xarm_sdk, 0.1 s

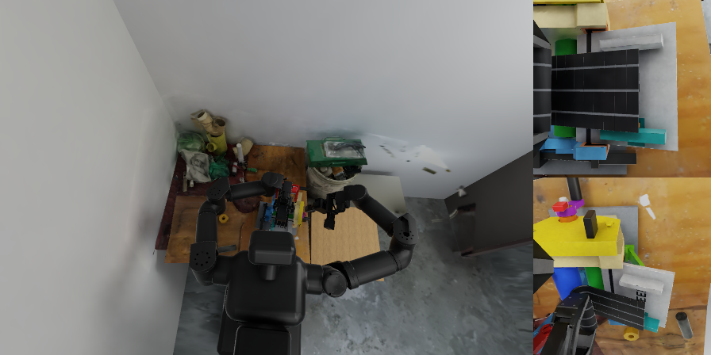R 370 -190 239, 4 62 -79, 7 78 62, 0. L 371 -61 194, -9 -2 -100, 10 99 -3, 70. Camera -85 14 1424, 47 2 -88, 9 -100 2
right.set_servo_cartesian([370.1, -189.8, 238.8, 141.9, -0.5, 175.6])
right.set_gripper_position(0)
left.set_servo_cartesian([370.9, -61.3, 193.9, -178.4, -4.7, 174.1])
left.set_gripper_position(561)

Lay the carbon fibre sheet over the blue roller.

right.set_servo_cartesian([369.9, -189.7, 238.8, 141.9, -0.6, 175.7])
left.set_servo_cartesian([370.8, -65.4, 191.0, -178.9, -5.0, 173.7])
left.set_gripper_position(535)
